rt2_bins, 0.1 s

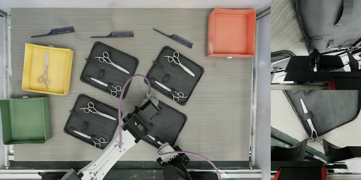R 136 -187 27, 41 20 -89, 61 -79 10, 56. L 263 -34 16, -11 -18 -98, -46 -86 21, 0. Camera 450 -5 844, -3 -2 -100, 1 -100 2

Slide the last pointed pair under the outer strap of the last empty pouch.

0 128 128 128 128 128 128 117 128 128 128 128 128 128 255
